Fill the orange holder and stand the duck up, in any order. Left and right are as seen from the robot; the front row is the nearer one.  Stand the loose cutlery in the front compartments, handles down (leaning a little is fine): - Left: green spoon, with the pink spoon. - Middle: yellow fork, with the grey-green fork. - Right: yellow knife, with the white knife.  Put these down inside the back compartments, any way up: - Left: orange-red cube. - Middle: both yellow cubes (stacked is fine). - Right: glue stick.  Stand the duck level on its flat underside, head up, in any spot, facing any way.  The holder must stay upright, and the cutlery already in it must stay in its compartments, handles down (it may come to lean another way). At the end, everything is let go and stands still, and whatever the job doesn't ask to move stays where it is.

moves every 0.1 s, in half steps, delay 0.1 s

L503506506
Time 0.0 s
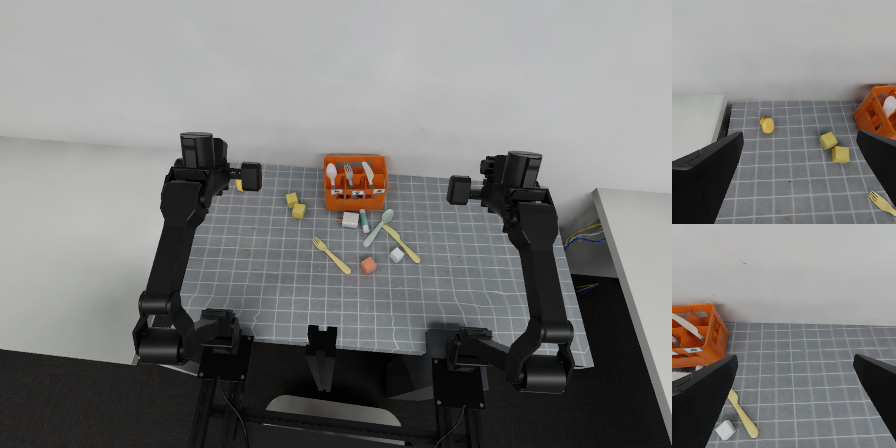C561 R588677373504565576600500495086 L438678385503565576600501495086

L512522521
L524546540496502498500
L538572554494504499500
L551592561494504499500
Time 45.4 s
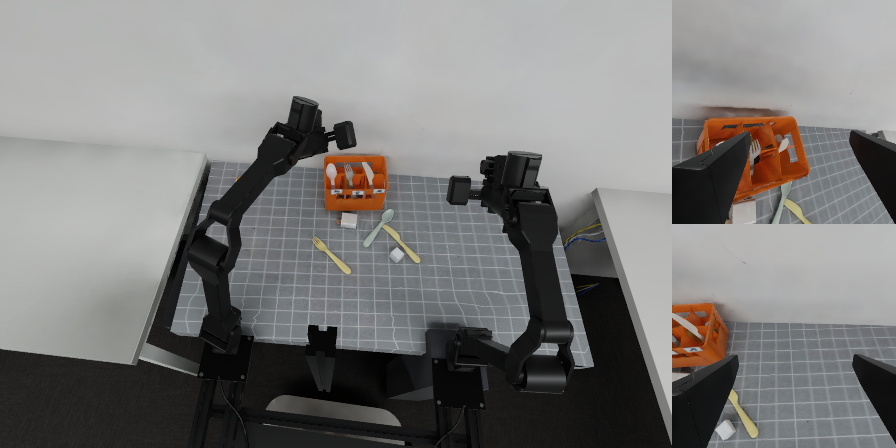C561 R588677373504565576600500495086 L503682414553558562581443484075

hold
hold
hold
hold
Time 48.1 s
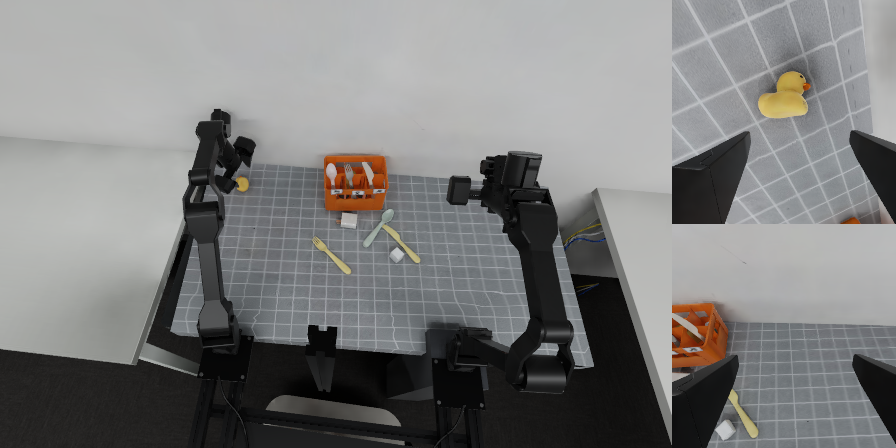C561 R588677373504565576600500495086 L424745423516598512536483592075

L498504500
L504502502
hold
hold
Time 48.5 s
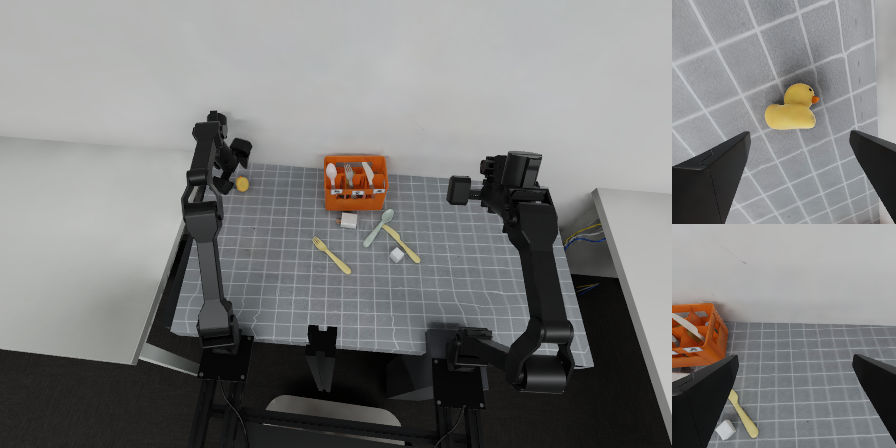C561 R588677373504565576600500495086 L424745423516598512536483592075

hold
hold
L498514498
L498524500500498498500
L500530500500496498500
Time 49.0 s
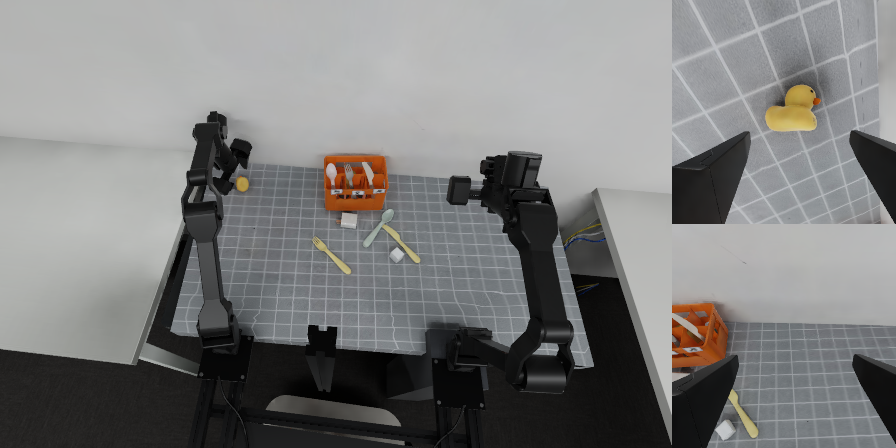C561 R588677373504565576600500495086 L424748423516598512535483592075

L500530502
L500532500498496500500
L500528500
L500516500
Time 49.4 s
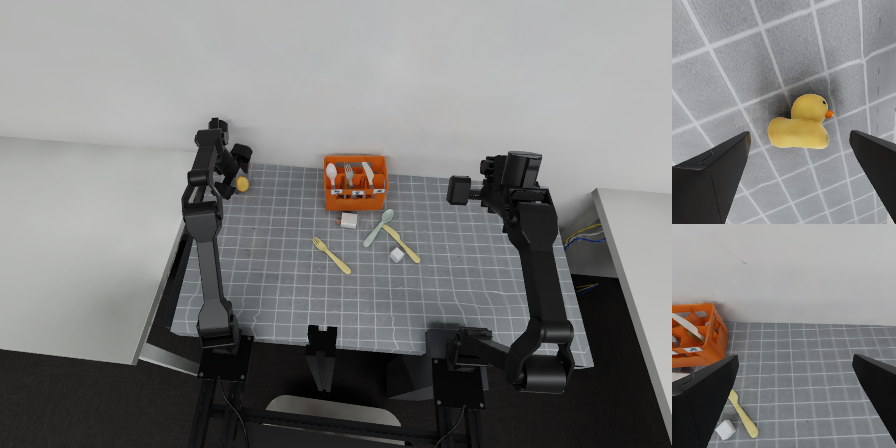C561 R588677373504565576600500495086 L424754423516598512532483593075

L502510500500500500485
L500506500500498500485
L500504500500500500469
L500500500500500500480
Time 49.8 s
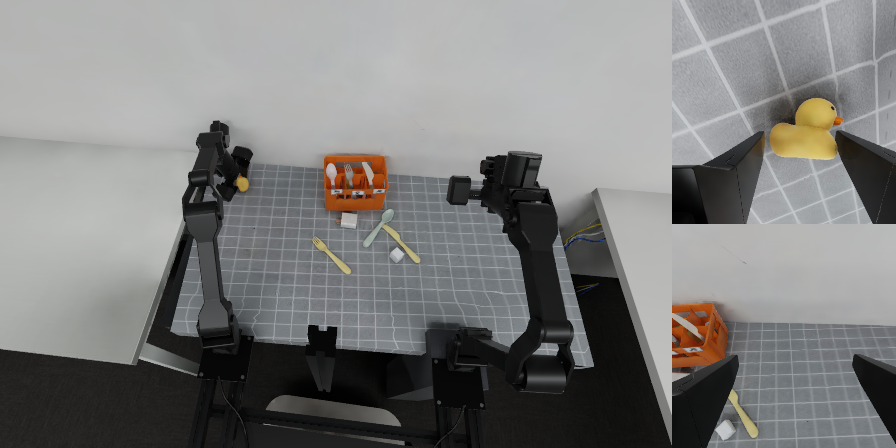C561 R588677373504565576600500495086 L424755423516598512532483593044

L502500502500500500484
hold
hold
hold
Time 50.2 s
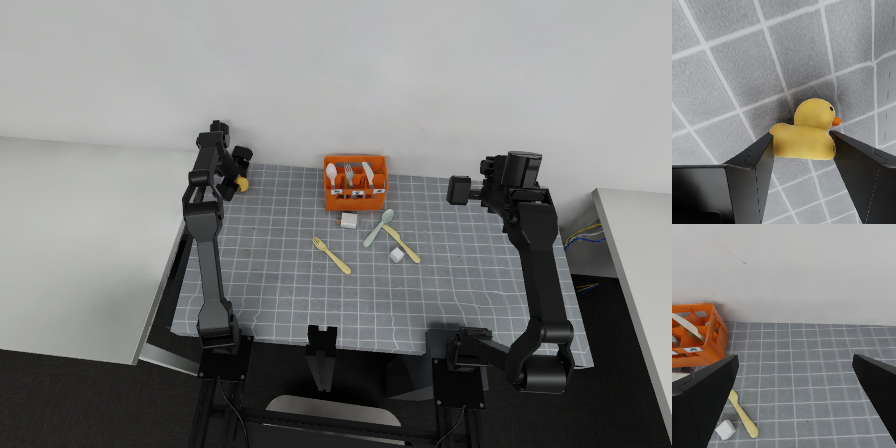C561 R588677373504565576600500495086 L424755423516598512532483593038

L502482498506506503507
L502464498511510509500
L502472500520516516500
L502488500524522520500
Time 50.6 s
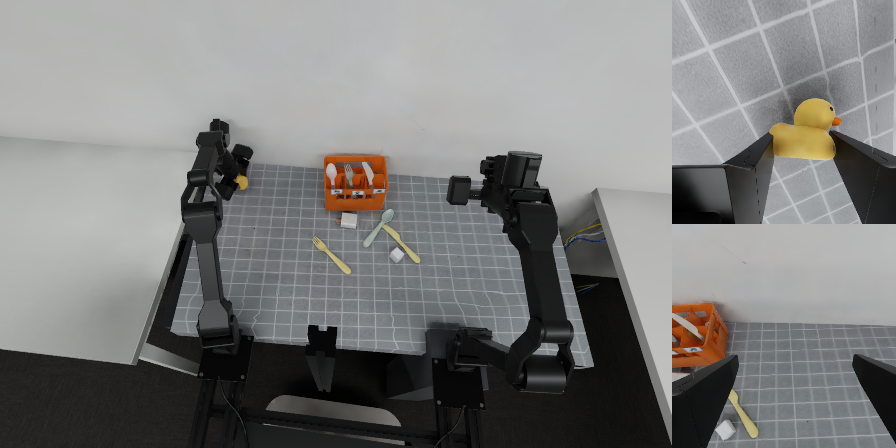C561 R588677373504565576600500495086 L424750423510597520540477589038

L502500498526524519500
L502498498526524519500
L502496498526522521500
L504496498526522521500
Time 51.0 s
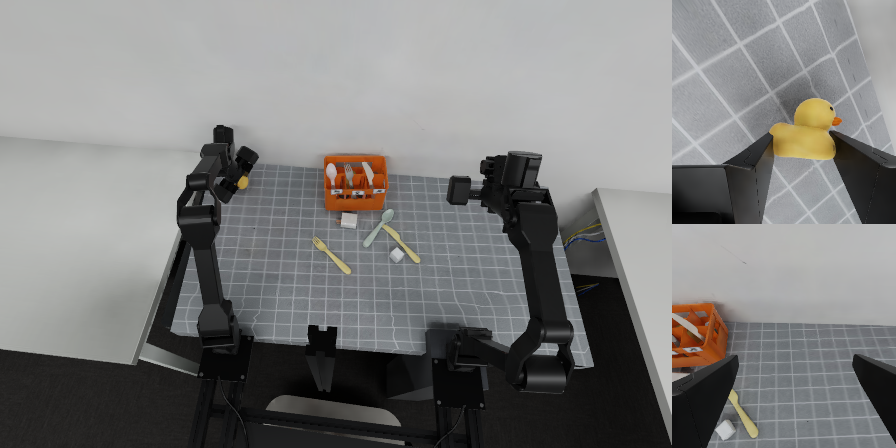C561 R588677373504565576600500495086 L424750423503594534556470577038

L504496498527520523500
L502496498527518523500
L502498498525518526500
L504496498525518526500
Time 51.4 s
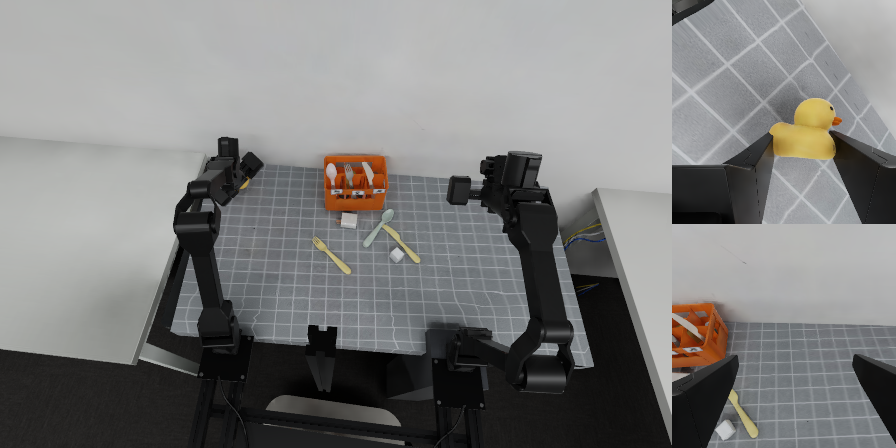C561 R588677373504565576600500495086 L425749423493585553572468561038

L504496498527518525500
L502496498527518525500
L502496498525514528500
L504496496525512528500
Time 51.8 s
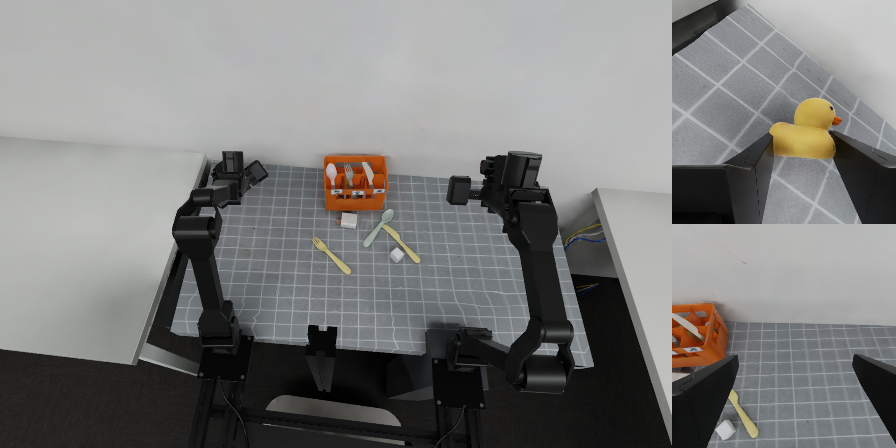C561 R588677373504565576600500495086 L425748423487574566583471548038

L504496496525512530500
L504496496525512530500
L504494496527510529500
L504496496527508527500
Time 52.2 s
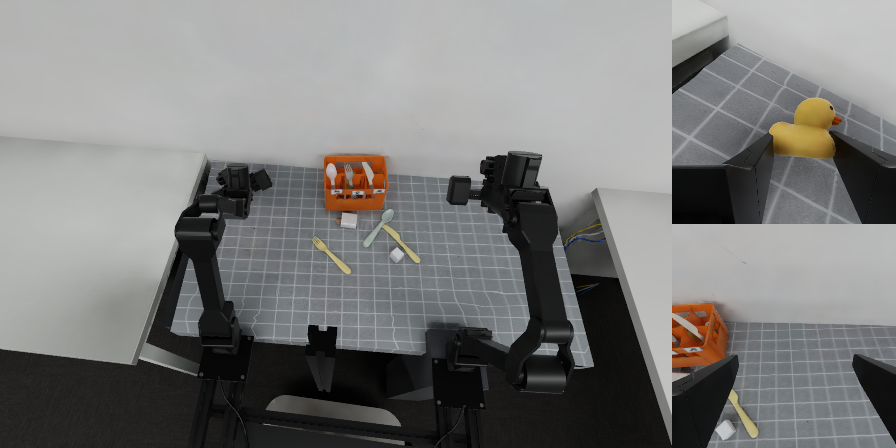C561 R588677373504565576600500495086 L426746423480557580591481536038

L501496494525506530500
L504496496525504530500
L504496496525504530500
L505496493525504528500
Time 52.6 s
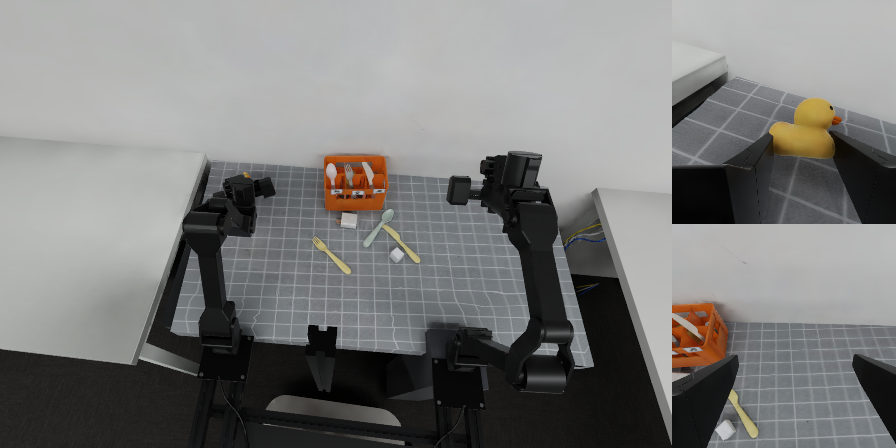C561 R588677373504565576600500495086 L427745422474537589595494530038

L504498496514502517500
L502500498505500506500
hold
hold
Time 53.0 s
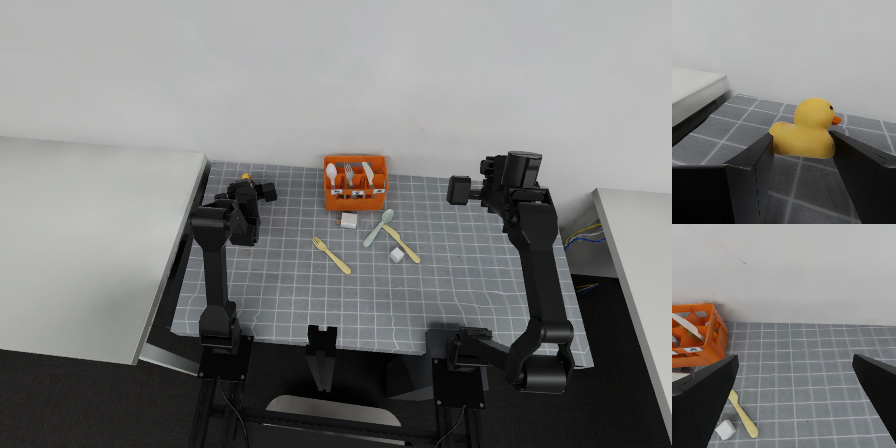C561 R588677373504565576600500495086 L427744422472530591596500529038

hold
hold
L500512500
L500524500
L498530502
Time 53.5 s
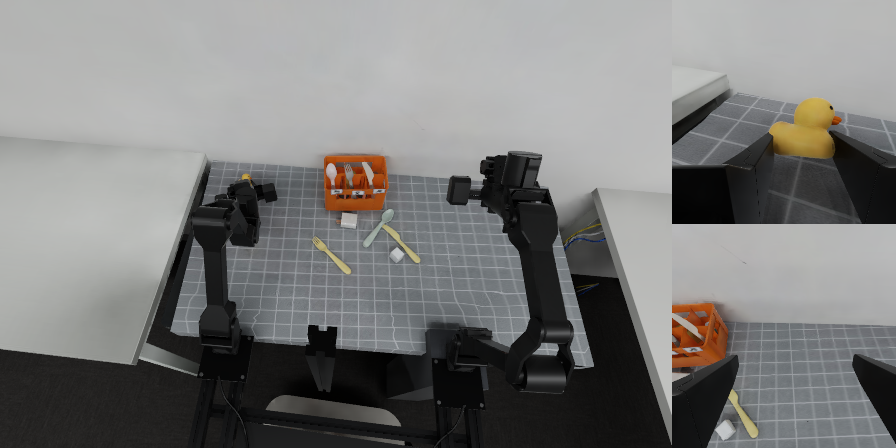C561 R588677373504565576600500495086 L427747421472530591596500529038

L500528502
L500522502
L500514500
L498508500
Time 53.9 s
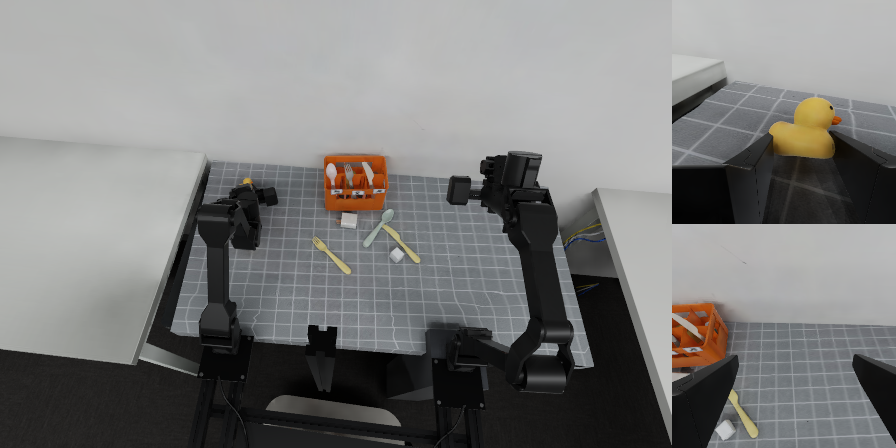C561 R588677373504565576600500495086 L427751421472530591596500529038

L500504502500500502538
L500502500500500500538
L500502500500500500525
hold
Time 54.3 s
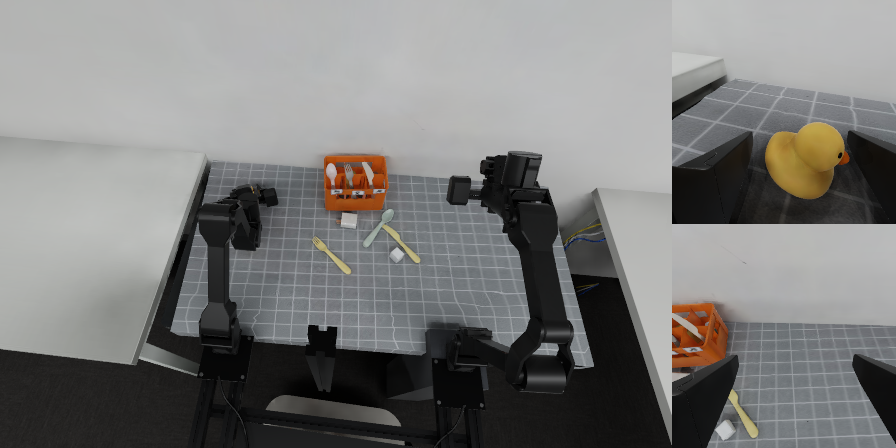C561 R588677373504565576600500495086 L427752422472530591596500529076

hold
hold
hold
hold
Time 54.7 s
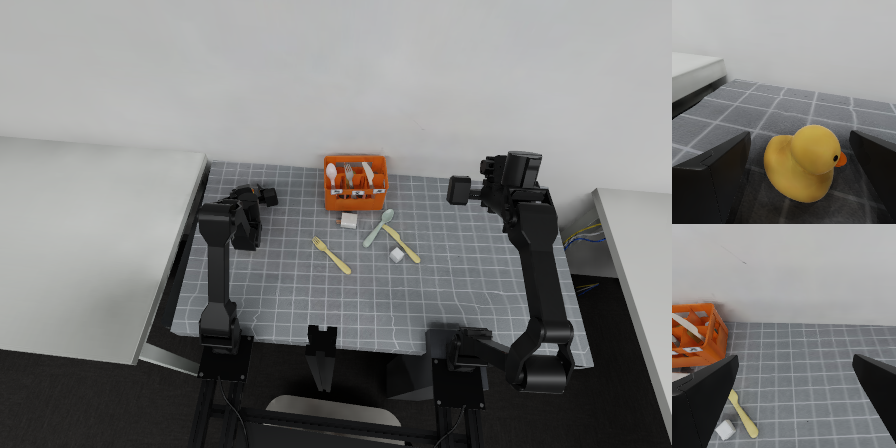C561 R588677373504565576600500495086 L427752422472529591596500529075

L503468492
L505436485
L512424457500504500500
L517424434
L524432421498506500500
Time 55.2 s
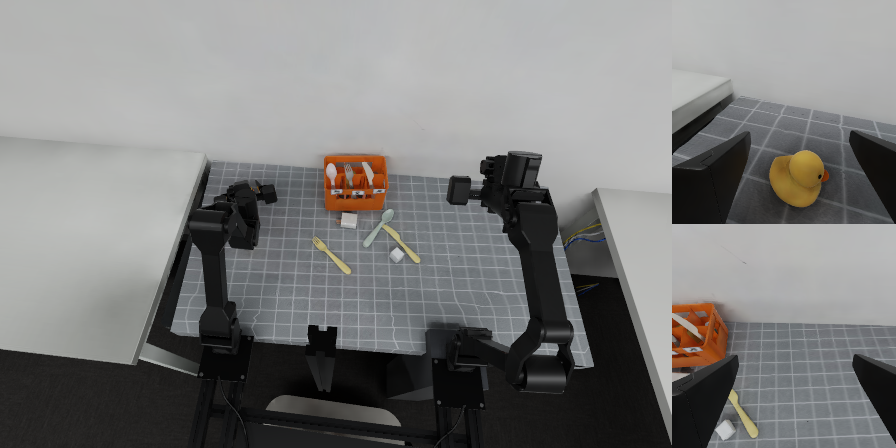C561 R588677373504565576600500495086 L429738414474529592596500528075

L522436421
L511464453
L502490484
hold
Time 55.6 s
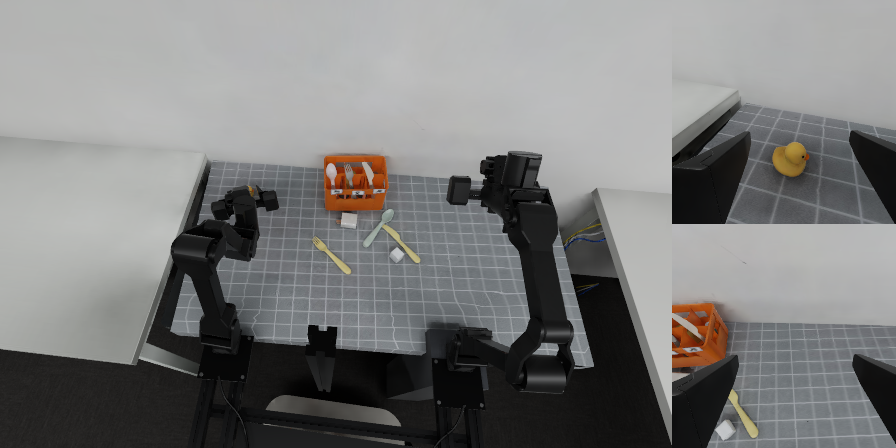C561 R588677373504565576600500495086 L432729405475529592596500526075

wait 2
R496502502
R485506512496496500500
R466514526488490501500
R448522538484484500500
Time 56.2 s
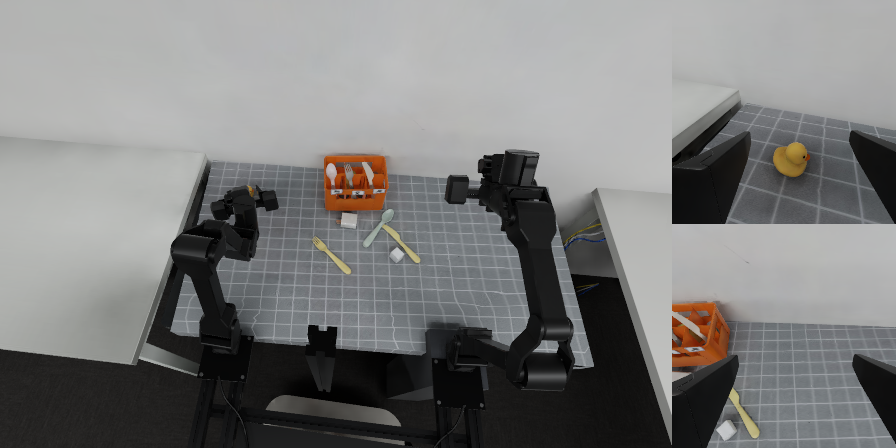C561 R584679377500569573600500499086 L432729405475529592596500526075

R430530545480480500500
R415542549476476500500
R394550549472472499500
R378562547469470495500
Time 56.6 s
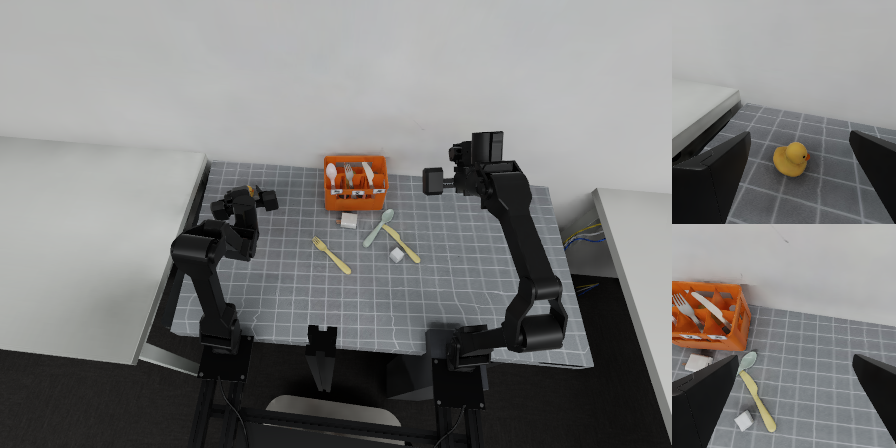C561 R569686385491579561599501514086 L432729405475529592596500526075

R365574538469468493500
R356586527467468491500
R348596512467466489500
R347604496469466487500
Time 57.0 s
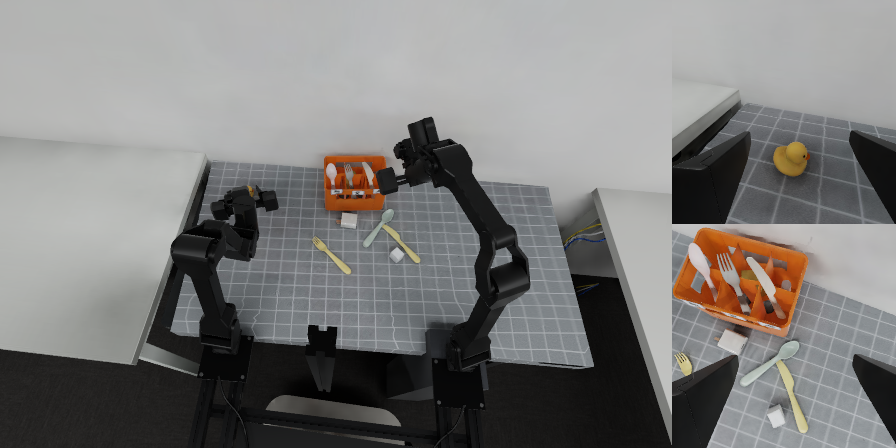C561 R540703390484591539593501536086 L432729405475530592596500526075

R347612480469468487500
R355614463470468485500
R368610449474470485500
R383608440476472482500
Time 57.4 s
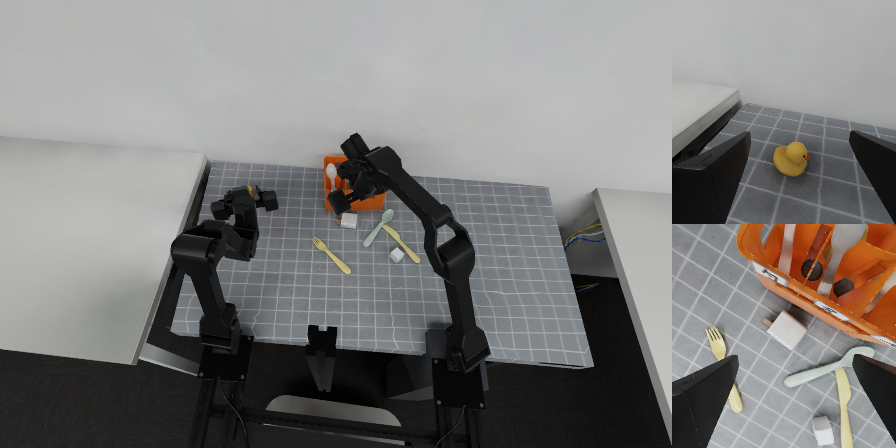C561 R509729381489598513582501558086 L432729405475530592596500526075

R401600438480474484500
R421588440482478486500
R442572448487484487500
R459552458491488491500
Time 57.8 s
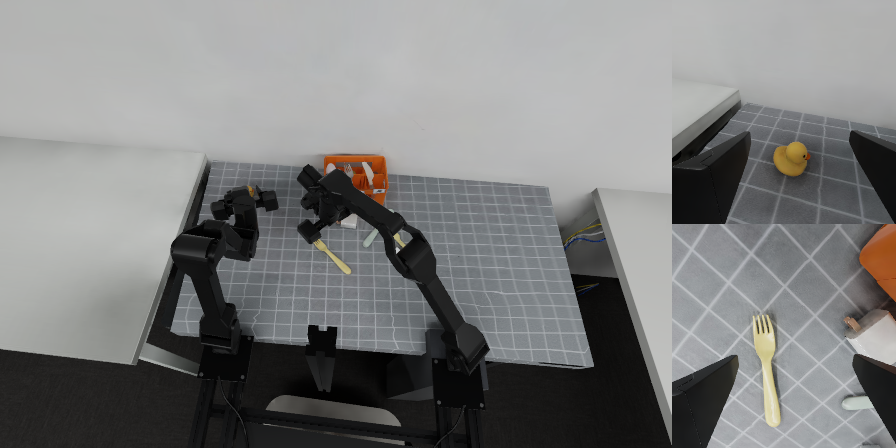C561 R496744370497600502573501568086 L432729405475530592596500526075

R475532474495492494500
R491512491
hold
hold
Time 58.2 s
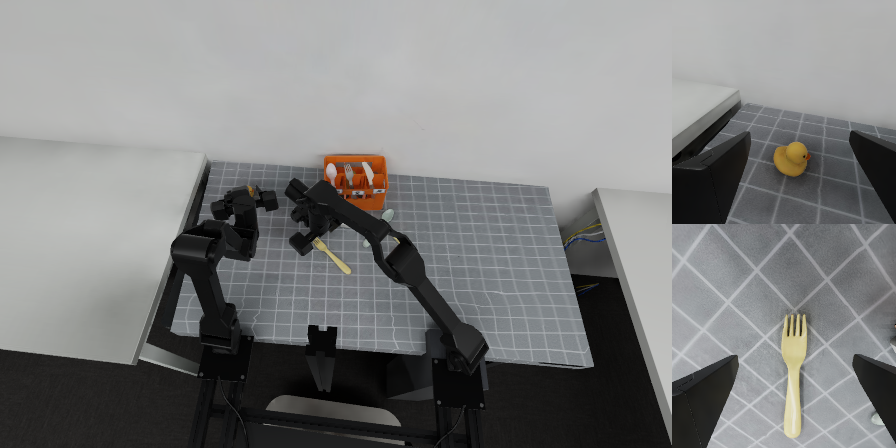C561 R493748367499600500571501570086 L432729405475530592596500526075

hold
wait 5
R500512502500500500460
R500524502500500500460
R498532502500500500474
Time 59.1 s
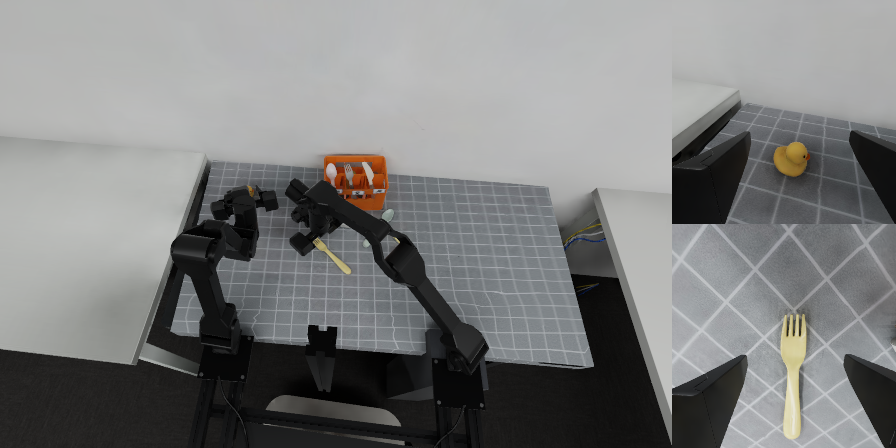C561 R493751367499600500571501570043 L432729405475529592596500526075

R498532502
R496530502500498498510
R498524502
R498514500500500500492
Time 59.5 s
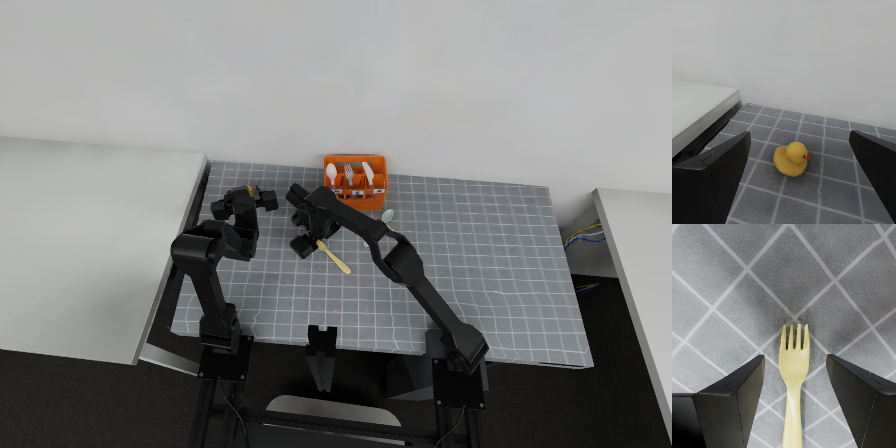C561 R493756367500600500571500571046 L432729405475529592596500526075

R498508500502500502492
R498506500
hold
R498498500500500500476
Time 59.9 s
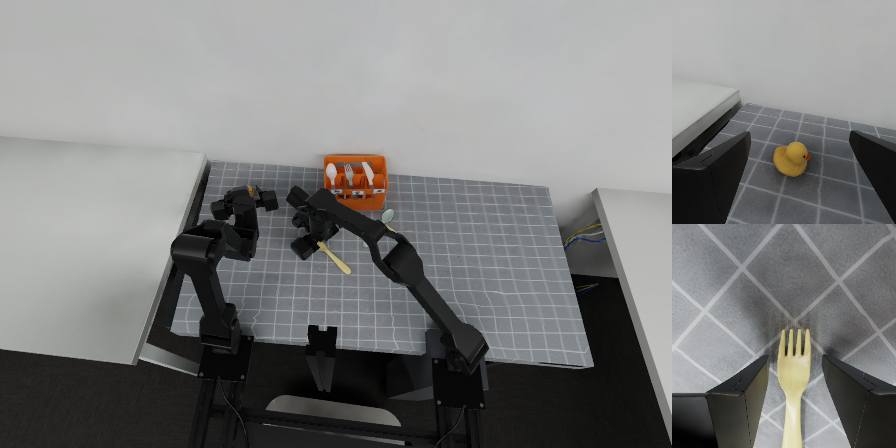C561 R493757368499600500571500571038 L432729405475529592596500526075

R498498500500500500477
R500500500500500500490
R500502500500500500494
R500502498500500500494
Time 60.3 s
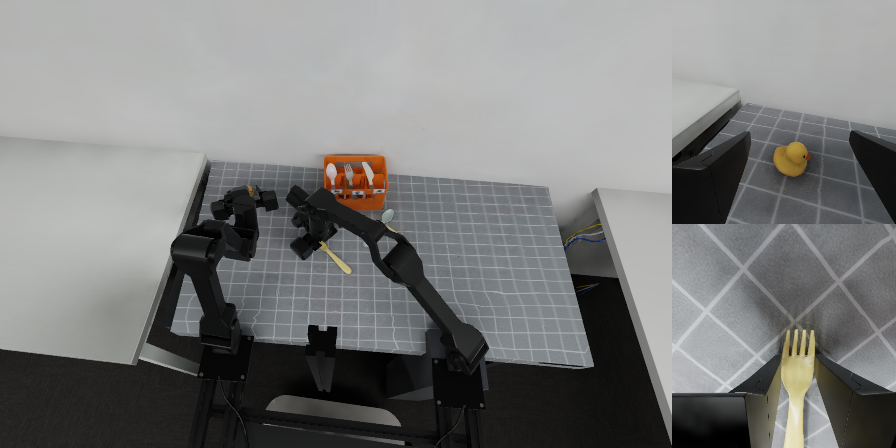C561 R493757367499600500571500571021 L432729405475529592596500526075

R500500500500500500494
R500464502505500506504
R501426508509500511500
R499402532516504520500
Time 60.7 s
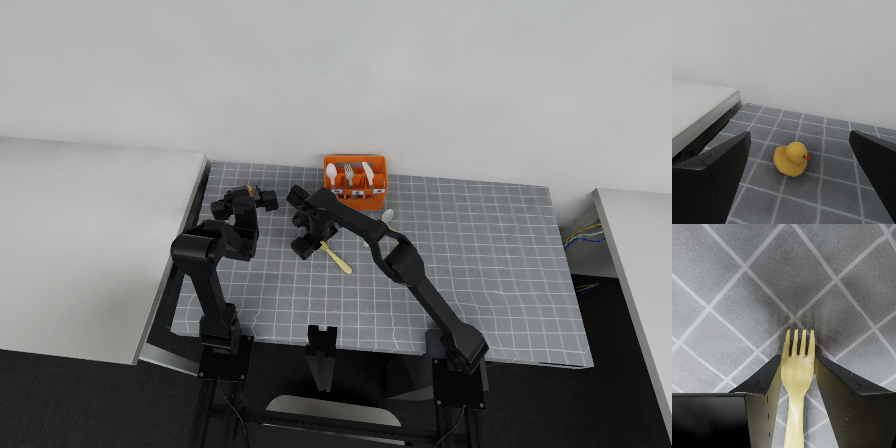C561 R493751368496600503571500570021 L432729405475529592596500526075

R498398557521506528500
R501404572523508532500
R502406578525506532500
R508408576527506531500
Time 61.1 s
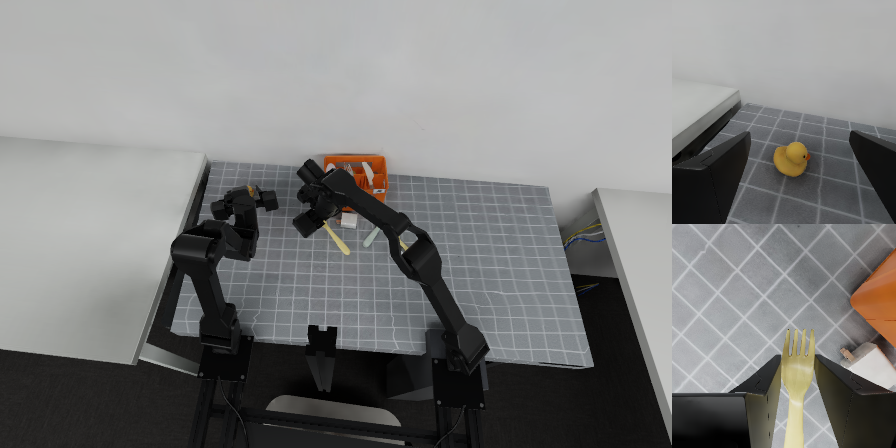C561 R493732382477595519574504567021 L432729405475529592596500526075

R511410571527506531500
R521414568529506529500
R525416564531506527500
R529416563531506527500
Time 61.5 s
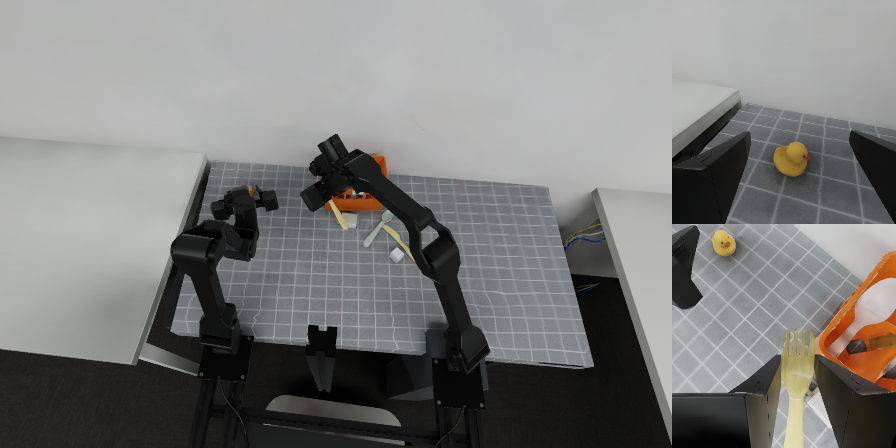C561 R496715396460583539576506565021 L432729405475529592596500526075

R528416561531506527500
R537418550533504525500
R545420542534504523500
R550422535536504520500
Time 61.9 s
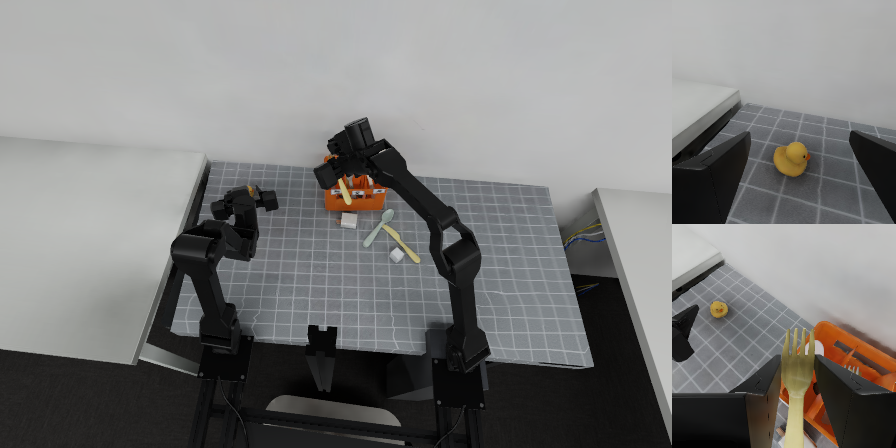C561 R504697409448561560578505563021 L432729405475529592596500526075

R551422531536506520500
R553426529534506521500
R551428527534504519500
R530458515521502510500
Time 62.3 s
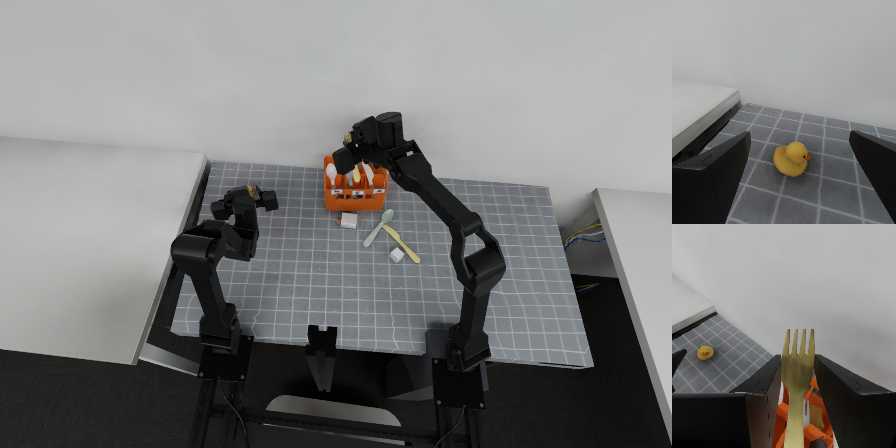C561 R514683415444539573580501560021 L432729405475529592596500526075

R509486505506500503500
hold
hold
hold
